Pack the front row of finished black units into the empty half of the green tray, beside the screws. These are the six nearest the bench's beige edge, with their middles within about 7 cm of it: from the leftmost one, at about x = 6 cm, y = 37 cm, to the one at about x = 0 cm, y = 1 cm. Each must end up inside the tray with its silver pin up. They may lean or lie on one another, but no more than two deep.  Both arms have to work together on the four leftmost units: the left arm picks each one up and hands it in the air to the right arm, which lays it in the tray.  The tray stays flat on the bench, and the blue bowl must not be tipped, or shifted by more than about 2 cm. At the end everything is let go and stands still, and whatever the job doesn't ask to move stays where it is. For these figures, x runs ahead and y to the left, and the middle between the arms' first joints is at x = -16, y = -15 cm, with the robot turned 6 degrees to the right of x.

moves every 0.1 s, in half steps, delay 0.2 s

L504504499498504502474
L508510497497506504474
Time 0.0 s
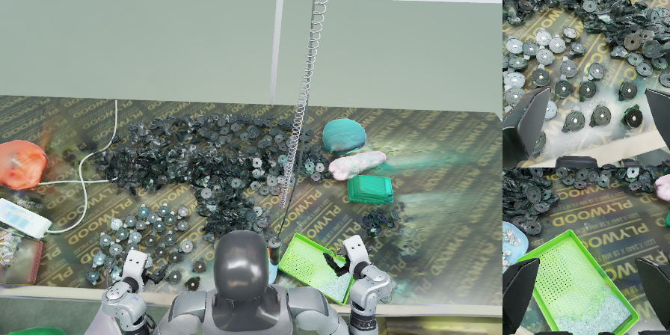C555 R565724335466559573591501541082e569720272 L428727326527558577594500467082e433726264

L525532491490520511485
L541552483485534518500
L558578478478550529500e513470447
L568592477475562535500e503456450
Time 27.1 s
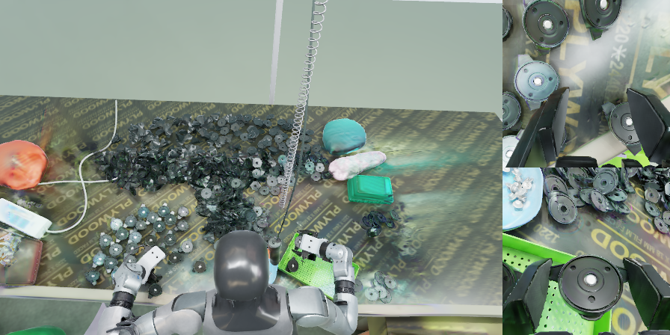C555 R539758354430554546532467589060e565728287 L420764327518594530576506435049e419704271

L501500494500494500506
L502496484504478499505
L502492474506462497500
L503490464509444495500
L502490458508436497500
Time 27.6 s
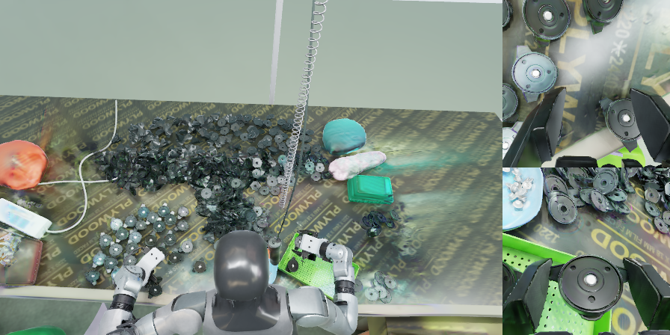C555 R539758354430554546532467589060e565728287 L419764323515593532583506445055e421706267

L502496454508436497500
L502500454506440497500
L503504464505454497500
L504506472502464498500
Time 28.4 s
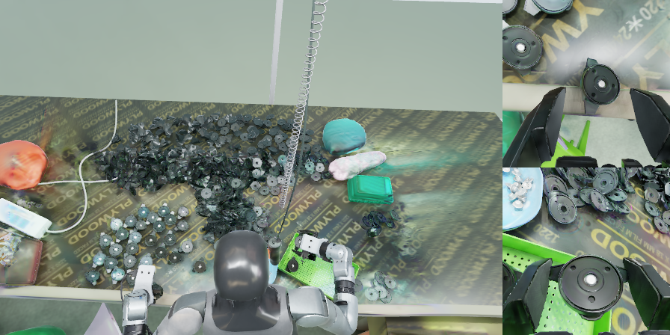C555 R539758354430554546532467589060e565728287 L419764313496591542600506497055e432716255

L506502499
L506502499
L506502499
L504502499
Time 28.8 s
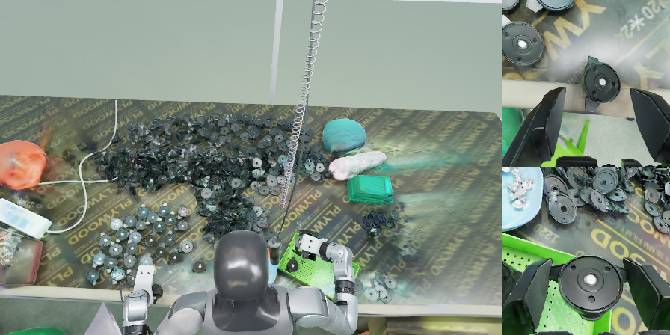C555 R539758354430554546532467589060e565728287 L419764312495591542600506498055e433716255

L504502499
hold
hold
hold
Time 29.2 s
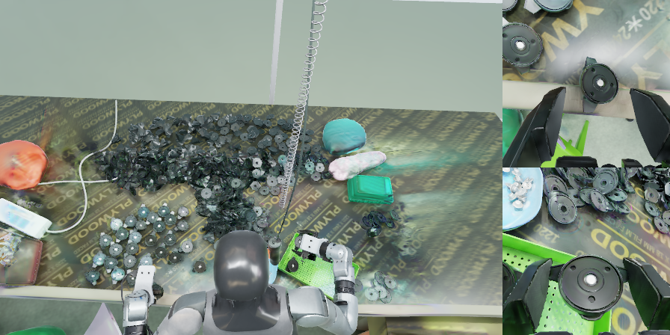C555 R539758354430554546532467589060e565728287 L419764313496590542600506497055e433716255

hold
R498506502 L500506500
R498512502 L500510502
R495526503 L499524506
R494536503 L497534510
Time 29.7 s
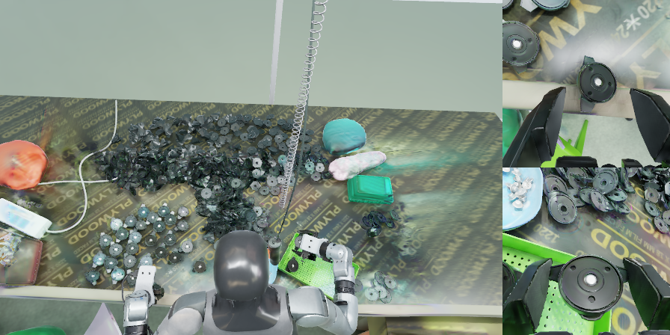C555 R539759354430554546533467589060e564729287 L420765312497591542600505497055e433717255

R494538501500502500490 L497538510
R496534499 L497538508
R496522499 L495530505
R496514499 L495524505
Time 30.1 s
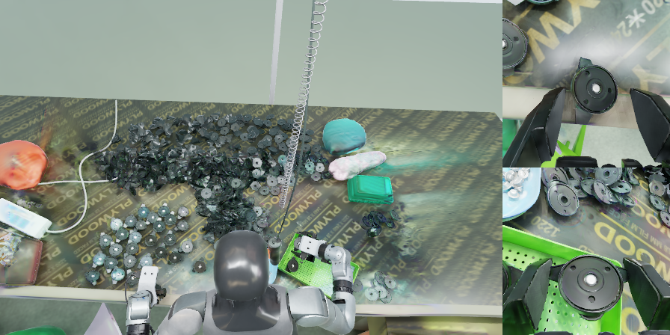C555 R539764354430554547534467588060e563729288 L420771313497591542600505497055e433718256

R494508499 L495514505
R494504499 L495508503
R494502501 L498508498
R494502501 L498506498
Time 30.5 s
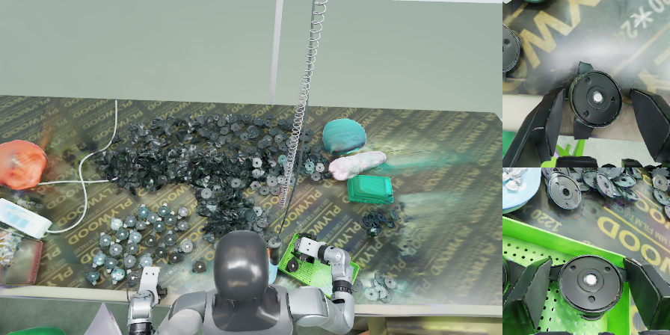C555 R539766354431555547534467588060e563730288 L420773315497590543600505497055e434719256

R494502501 L498506498
R496502499 L498506498
L498506498
L498506498
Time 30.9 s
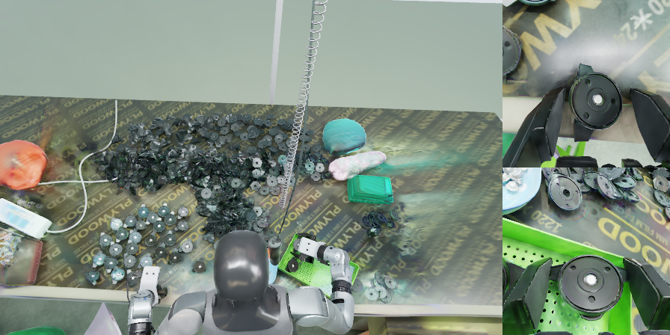C555 R539766354430554547534467588060e563730288 L420773315496590544600506496055e434719256

L499506496
L499506496
R500500500500500500514 L499504496498500500460
R500500500500500500509 L499504496498500500460
R500500500500500500507 L493504495497498504460
L491504495497498504460
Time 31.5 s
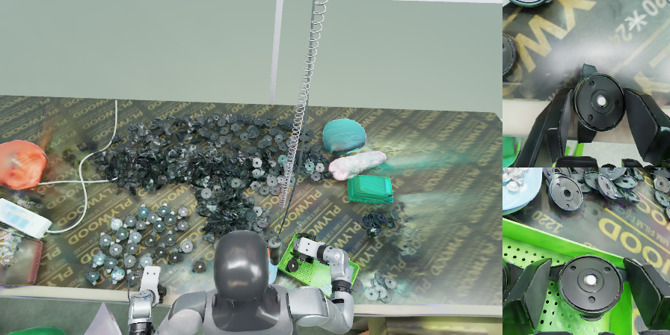C555 R539766354430554547533467588065e562730288 L421773315498590544600504495042e434719256

L491498493495498503460
L491492493497498504460
L493464491
R500498500 L501438494500500498490
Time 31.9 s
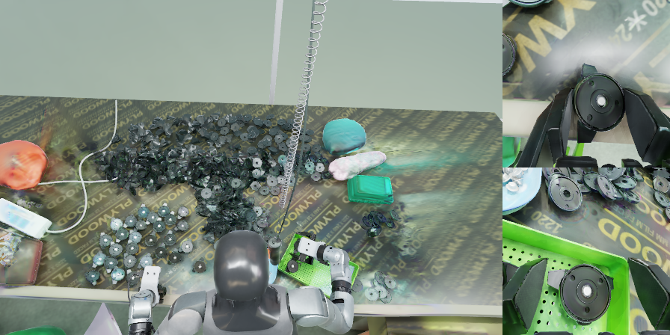C555 R539766354430554547533467588069e562730288 L421773315498590543600505496041e433719256

R502492498 L529420538511504491490
R505484497 L552418580520508487490
R511472495 L576434607525510481490
R517460494 L586450607523514479490
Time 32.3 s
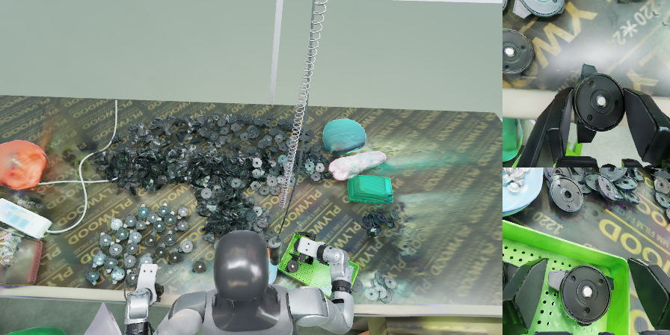C555 R538765354430554546533467589069e563730288 L422764317499589545600503496041e432719258

R514448498504500501500 L599468604524516475490
R512440500506500501500 L607476601524518473490
R503436510510500501500 L617476605526518469490
R496436518514498502500 L619474601526520471490e521524571
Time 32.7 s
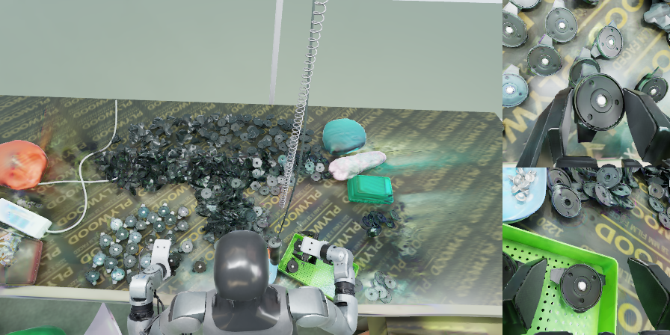C555 R540759353430554546532467589069e564728286 L436754338512579560599493489041e431729275

R484440526516498502500 L624474594526522471490e518514561
R480442530518498502500 L631470593526522471490
R475448533518498502500 L639466588526520471490
R475452535518496502500 L641468580522520473490
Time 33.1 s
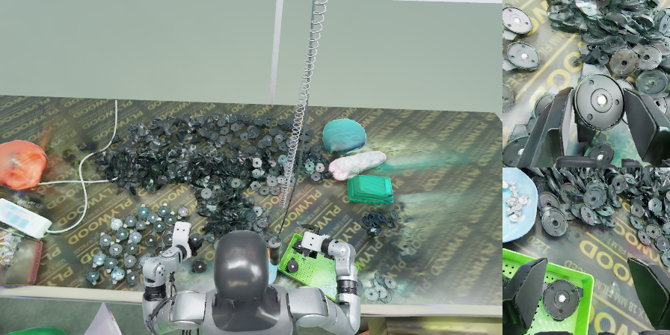C555 R538748356428549549531459586069e566727287 L459750357534563569594477475041e437735290

R471458536518496502500 L647468564518520474490
R469464536516496502500 L652466555515520476490
R467470536516498502500 L656464539511518479490
R467476536514498502500 L657464530507516481490
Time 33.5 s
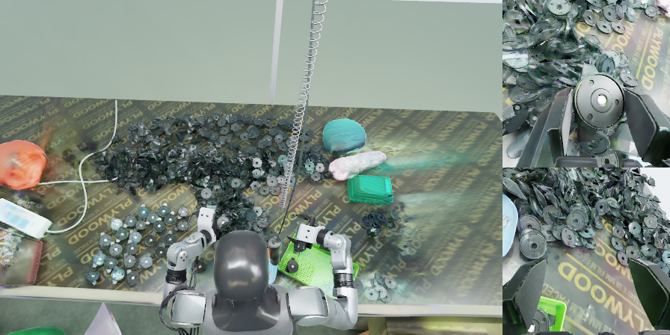C555 R533741362426543551529451582069e565728291 L481746368549550571587466464041e446738300

R469484532510500501500 L648472522504514484490
R474490529506500499500 L636480521504512486490
R481498520 L603490526505508493490
R488502516502500498500 L579496531507506495490
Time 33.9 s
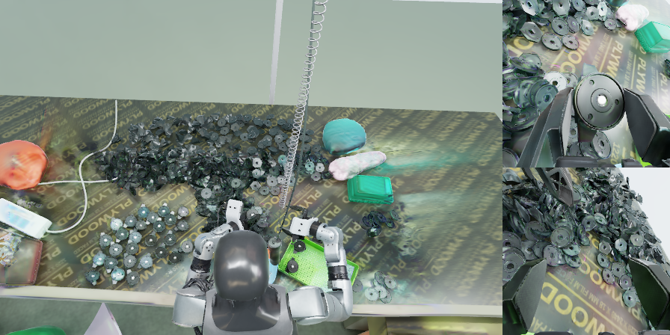C555 R526737368424538553528445579069e563728297 L508743373560543567579456457041e460738308

R492502511 L547494525508504497490
R497500508 L532490515508504497490
R497498504 L521480507508504497490
R499496504 L520474505508506497490
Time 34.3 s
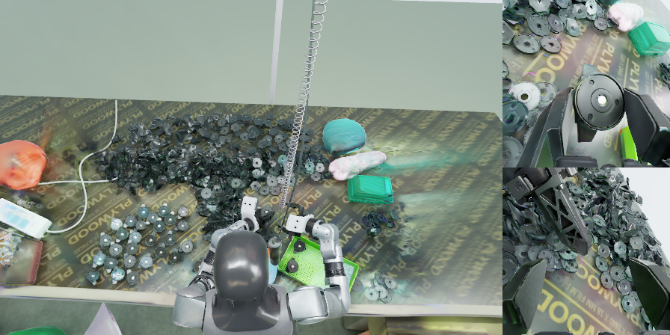C555 R525737370425538553527445579069e562729299 L516745377561542567578455457041e465737311

R499496504 L518472504508506497490
R499496504 L518472502508506497490
L516474502508506497490
L516472502508506497490
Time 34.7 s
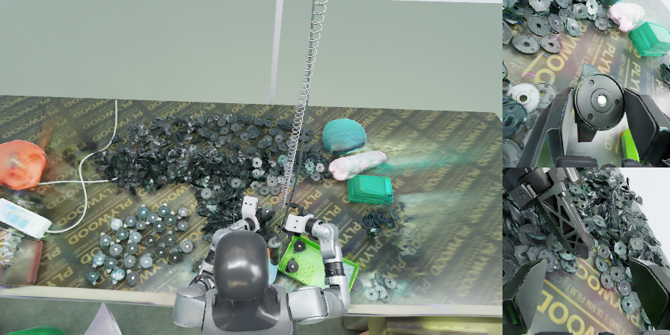C555 R525737370425538553527444578069e562729299 L517746377561542567578455457041e466736311

L512478502506504499490
L508486501
L504492501
L502496498
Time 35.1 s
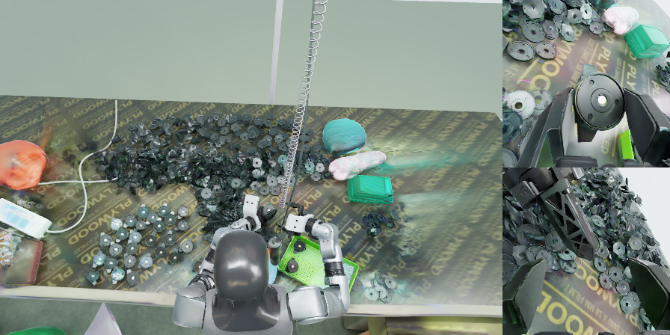C555 R525737370425538554527444578069e562729299 L518743378563540567577456455041e466736312

hold
hold
hold
hold
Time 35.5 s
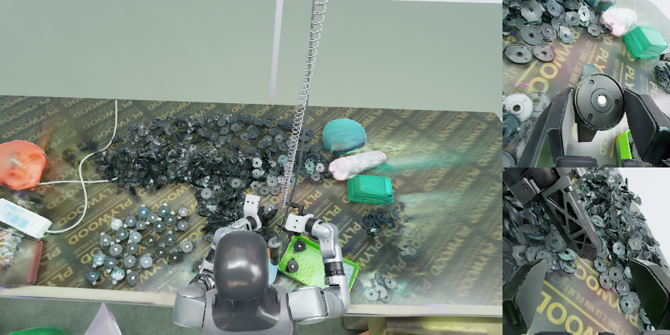C555 R525737370425538554527444578069e562729299 L519742378563539567577456454041e466736312

R498502502497502504509
R495506503495502507509
R489512507485506522506
R485518510477510533500
R476522515473512539500
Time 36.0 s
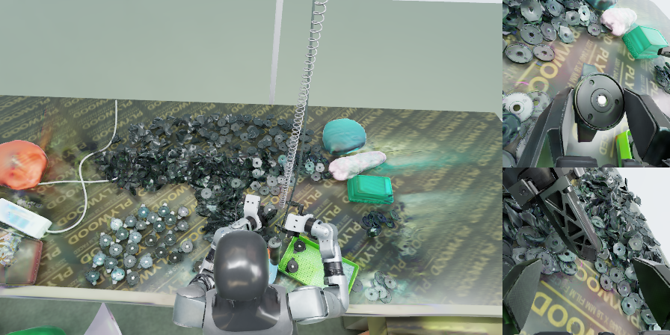C555 R524738371424536554531447579077e560730300 L519743378563540567577456454041e466736312

R473524519471510538500
R463524523480506526500
R454522528488502513500
R456520526
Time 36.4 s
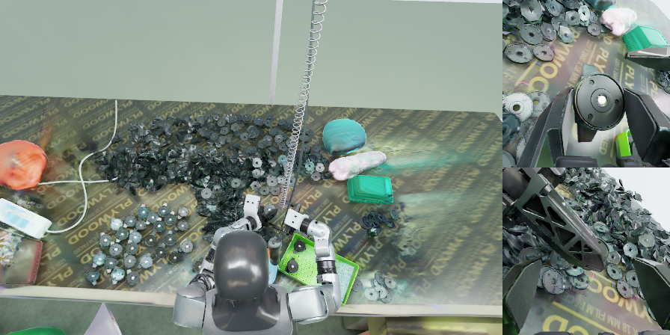C555 R520741374421528554544465583078e556732302 L519743378563540567577456454041e466736312

R465520521
R478516511
R485508504
R492502501
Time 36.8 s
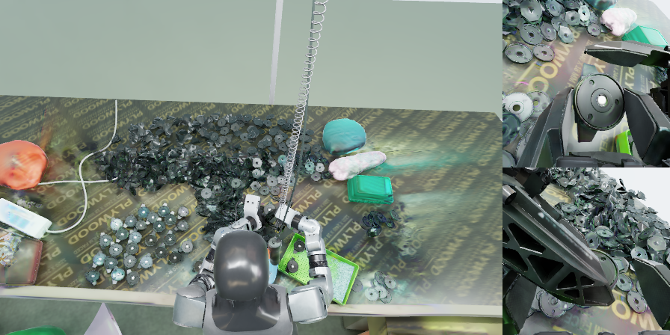C555 R513744379420527554546470583078e552732306 L519743378563540567577456454041e466736312

R494500499
R494498499
R494498499
R494498499
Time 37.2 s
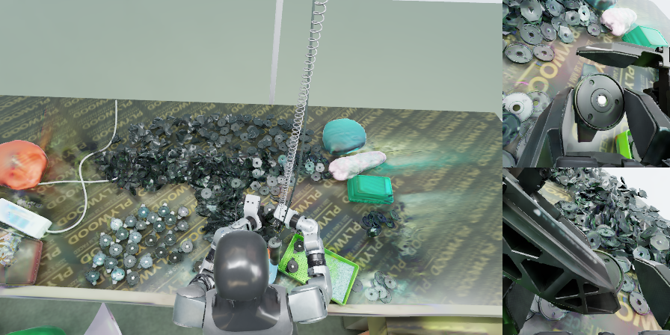C555 R512745379420527554546470584078e552732307 L519743378563540567577456454041e466736312

R496498499
hold
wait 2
R500498500500500500460
R500500500500500500460
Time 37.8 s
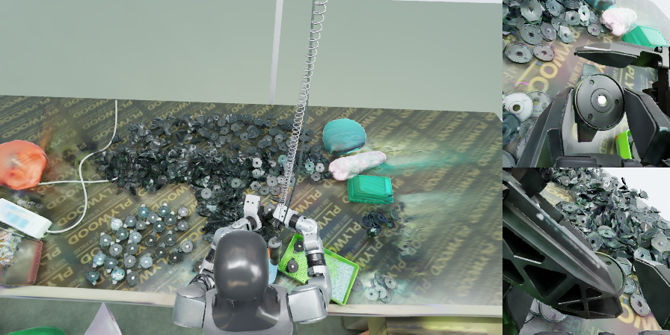C555 R512745379420527553546470584078e552732307 L519743378563540567577456454041e466736312

R500500500500500500460
R500500500500500500460
R500500500500500500460
R500500500500500500460
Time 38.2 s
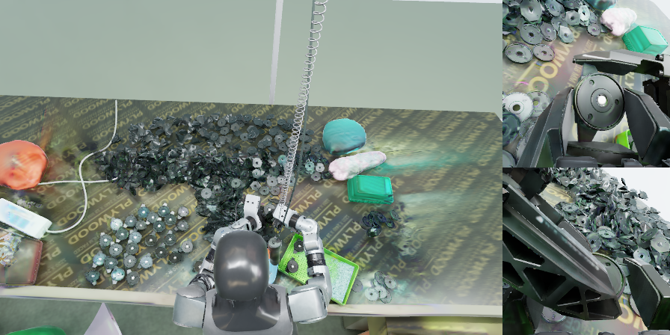C555 R512744379420527554546470584060e552732307 L519743378563540567577456454041e466736312

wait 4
L500502502500500500514
L497502504500500500508
L490500499500500500506
L485498492
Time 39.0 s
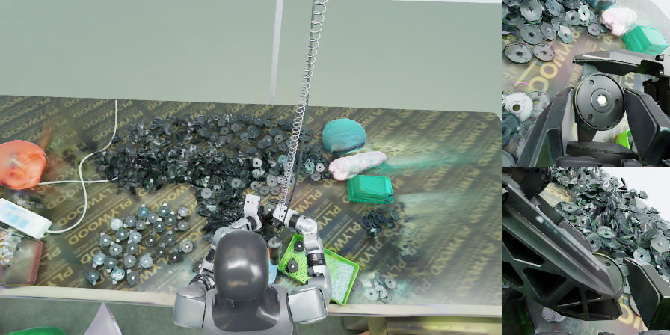C555 R512744379420527553546470584060e552732307 L519742378563539567577456454046e466736312

L458484470500498500500
L429474456498494502500
L385476470501488506500
L353488496505482511500
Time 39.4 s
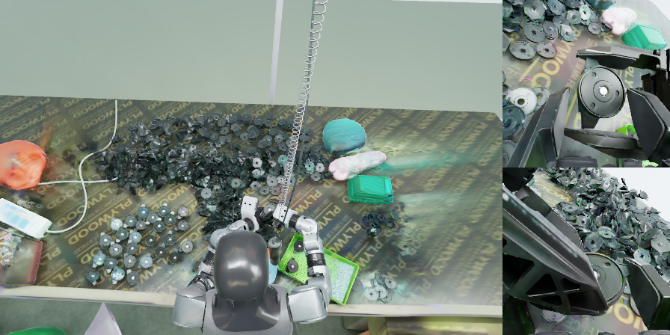C555 R512744379420527553546470584060e552732307 L512741374562540568578456455049e462737310

R505500497 L333506512502474516500
R507498495498502500490 L331512511500470514500
R523496481490506503490 L330516501498464516500
R539496467481510504490 L325518492496460516500e450498455
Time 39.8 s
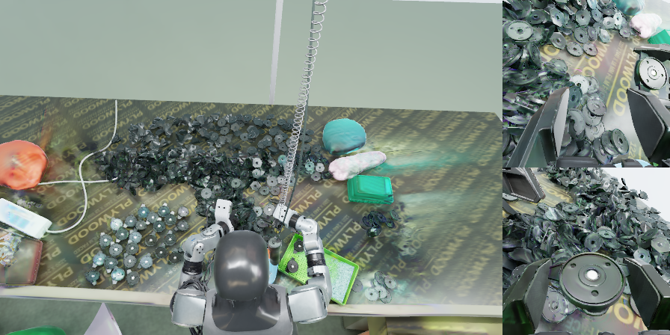C555 R512744378420527553545469584060e552732306 L490741374551544574585463464049e452738305

R556498443471514506490 L330516475492458517500e460498452
R562498428467516508490 L328518462489454519500
R566502412460518509490 L330522443483452520500
R567504406460518511490 L336520429481454518500
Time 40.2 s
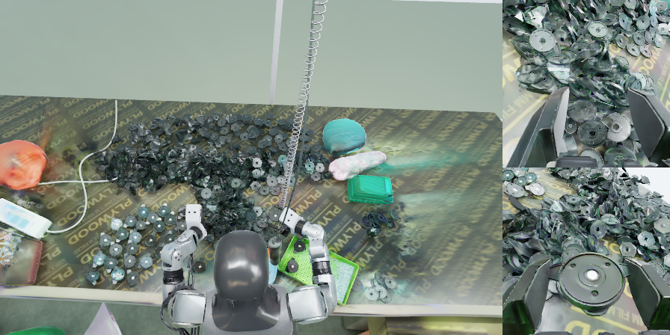C555 R518745371423533554551481584060e555733299 L461745371529551581594470485049e444738297

R566510402458518510490 L344518414479454519500
R564516402458518510490 L348518405477454519500
R560522403458518510490 L359518394475458519500e460468420
R559528405458520508490 L362520384473458519500e458456409
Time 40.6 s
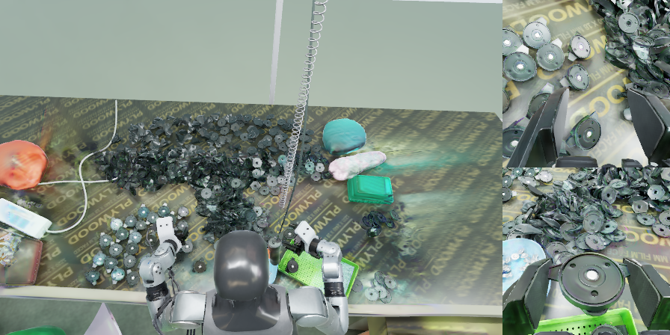C555 R531748352427543553561508579060e560731283 L432750357498563577597483517049e437735285

R552532418465518507490 L375520384475462517500
R544536429469514506490 L382522385478464513500
R531534452475512505490 L393528395480472513500
R523536467479510505490 L402534404482476514500
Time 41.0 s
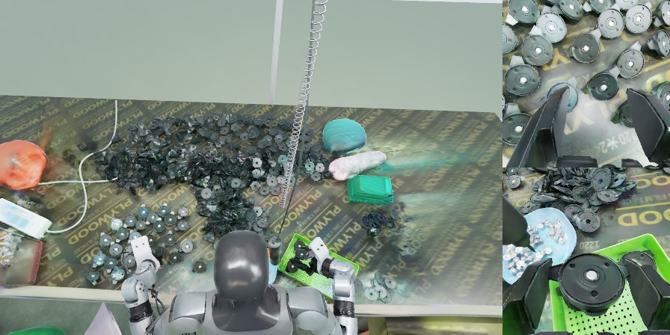C555 R539753338430551550568527568060e561728272 L412755336477574563592496539049e433730271

R515526480488506502490 L428538438490482513500
R510520485490504503490 L448540465494486511500
R508512489494502499490 L470532482495492507500
R508510489494504499490 L476520485493496505500
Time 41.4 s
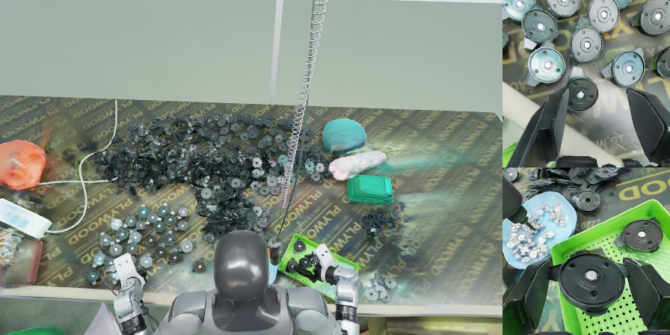C555 R541757335430553548569533564060e561727269 L402761326468577556588502548049e434726263

R508508489494502499490 L482508485495496503500
R507508491 L484502486495496505500
R507508491 L484498486495496505500
R507506493 L486498486495496503500
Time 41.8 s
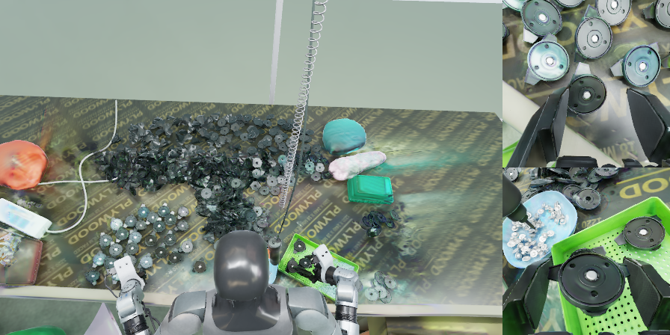C555 R541757334430553548569534564060e561727269 L400764325467577555587503549049e434727263

R505504495 L486496486495498503500
R504502499 L485496488
L489498490
L495500495
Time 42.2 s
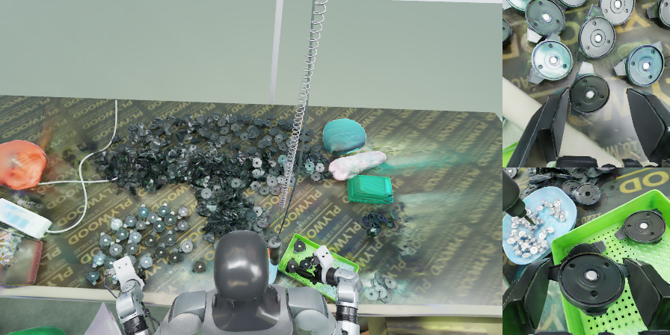C555 R542758333430554547570535563060e561726269 L399764324466577553587505549049e434726263

hold
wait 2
R500506498 L498504500500502500507
R498512498 L496510499500504502507
R498524500 L495522503502512502500
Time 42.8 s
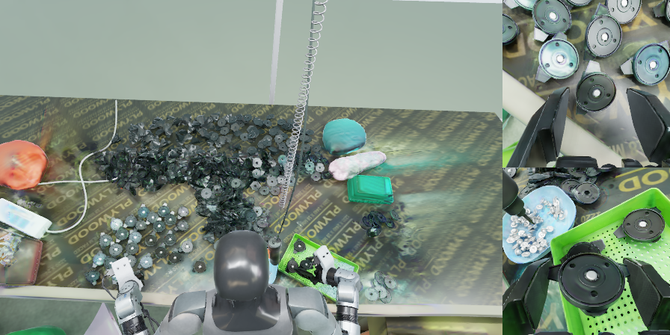C555 R542758333431554547570535563060e561726269 L399764324465577553587505550050e434726263

R494536499 L499534508500520500500
R496536499 L497538510500516500500
R496532499502498500490 L499538510500510500500
R496520501 L499532508
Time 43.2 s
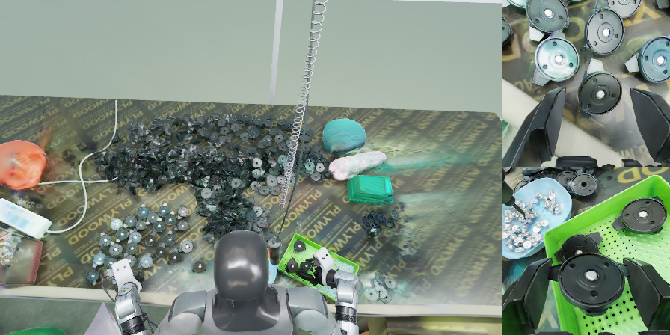C555 R543763333431555547570535562060e560727269 L397769324469577555590506542055e433725262

R494512501 L501524508
R494504501 L503516506
R494502501 L503510505
R494500501 L506508501
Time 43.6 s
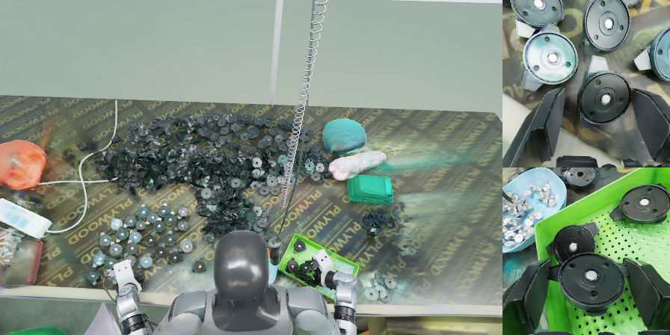C555 R543766333431555547570534563060e559728270 L396772325469577556591507541055e433725263

R494500501 L506508499
L506508499
L506508499
L506508499
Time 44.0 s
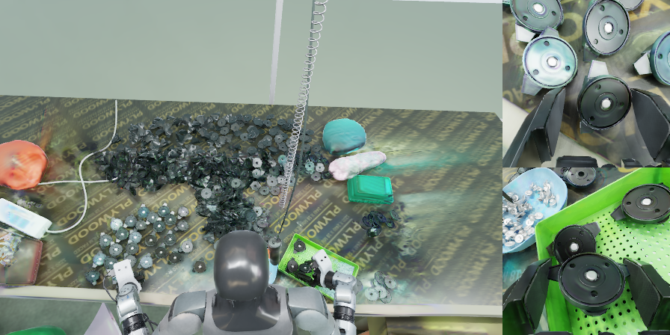C555 R542766333430554547570534563060e559728270 L396772325469576557591506541055e433726263

L506508497
L506508497
L506508497
R500500500500500500514 L506506497498500498460
R500500500500500500509 L506504497498500498460
R500500500500500500507 L501502494498498500460
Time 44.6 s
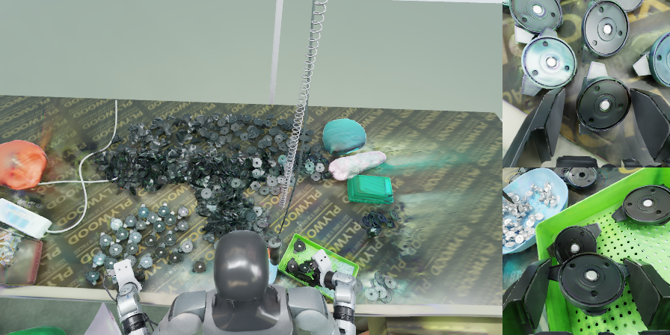C555 R542766333430554547569534563061e559728270 L397773326470576557591506541049e433726263

L501502494498498500460
L501496494498498500460
L503490494
R500498500 L507462493498500498490
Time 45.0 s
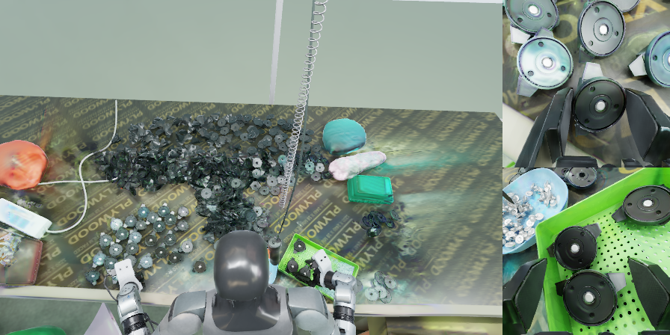C555 R542766333430554547569534563069e559728270 L397773326469576557591506541043e433726263

R502496500 L513436494501502496490
R505484497 L534418543507510495490
R509474493 L559416589511514493490
R513454494502498498500 L583434618512520489490
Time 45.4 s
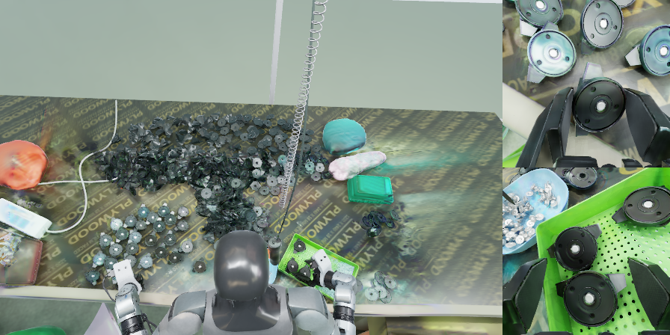C555 R542766333430554547569534563069e559728269 L399768324471579554591505541042e432725264

R517440496506496497500 L597450620510524485490
R506432515517490492500e528476500 L607466616506528483490
R495432534528486488500e527484512 L614474612507532481490
R485442548536482485500 L619478605507532481490
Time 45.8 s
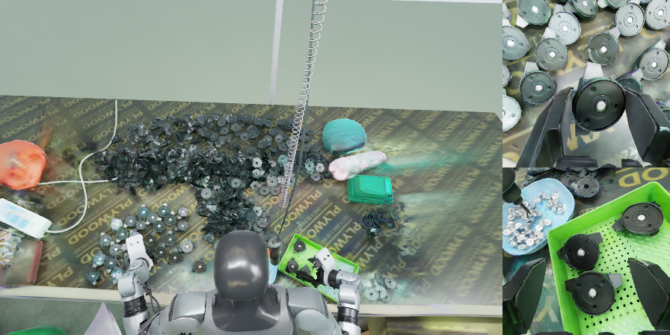C555 R544757333430554547568530567069e562726269 L414755347485575564596495528042e430728280

R481450554541482483500 L625480602507534479490e506494586
R481458554541480481500 L637478593509536479490e512490578
R479466552539478477500 L639476588511536477490
R477470549541478477500 L651472579513534476490
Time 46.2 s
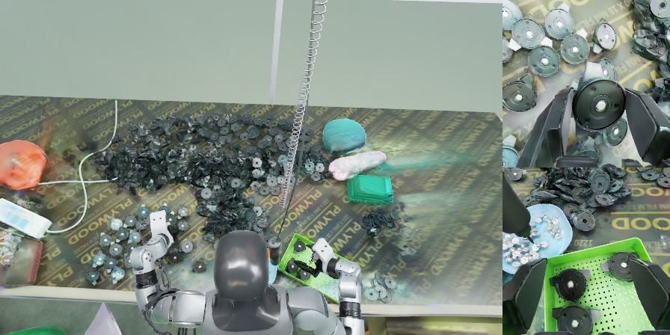C555 R541748342429549551562508578069e564725273 L435751365506573568598484509042e432730297

R479476550541478477500 L654470569513534476490
R479478550541478479500 L656468554513534478490
R479478552539478477500 L658464542515534480490
R477480551539480477500 L664462524515532480490
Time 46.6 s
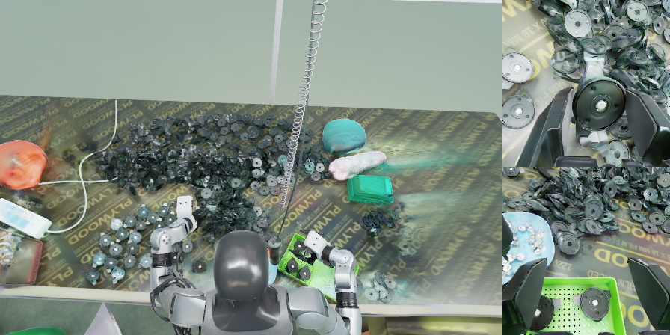C555 R537743350428545553551483584069e565727279 L458748376527567569595471490042e438730307

R475480553539480477500 L666460513515530482490
R472484555539480481500 L664460496515528482490
R472484555537480481500 L661458486516526484490
R473490549528484484500 L652466480516522486490
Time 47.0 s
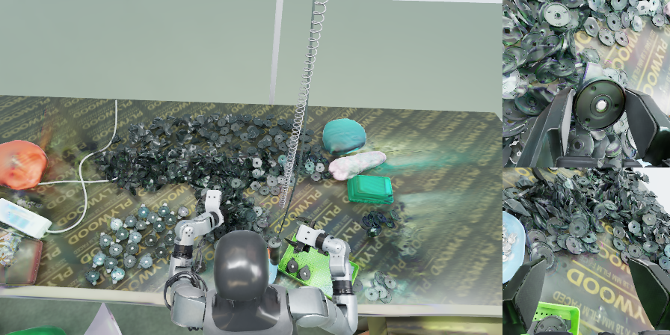C555 R531738360426540554535454582069e564728289 L489744379550557565586459470042e450732314

R474492545524488487500 L644468483516518488490
R481498536515492490500 L607482502513512494490
R484500526511496493500 L583492515511510495490
R490500515506498497500 L548496521508506497490
